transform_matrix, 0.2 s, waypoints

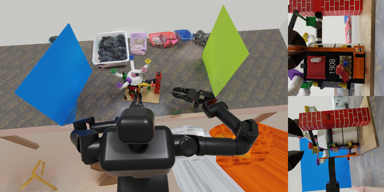R 409 -253 205, 37 92 -13, -92 38 8, 26. L 426 1 150, 99 -12 -2, 12 99 0, 8. Camera -167 -34 1178, 49 0 -87, -3 -100 -1
right matrix: -0.123 -0.922 0.368 0.409 -0.093 0.380 0.920 -0.253 -0.988 0.079 -0.132 0.205; gripper: 0.026
left matrix: -0.018 0.122 0.992 0.426 0.000 0.993 -0.122 0.001 -1.000 -0.002 -0.018 0.150; gripper: 0.008

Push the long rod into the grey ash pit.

right matrix: -0.124 -0.922 0.368 0.409 -0.093 0.380 0.920 -0.253 -0.988 0.080 -0.133 0.204; gripper: 0.027
left matrix: -0.017 0.124 0.992 0.432 -0.003 0.992 -0.124 0.000 -1.000 -0.005 -0.016 0.152; gripper: 0.000
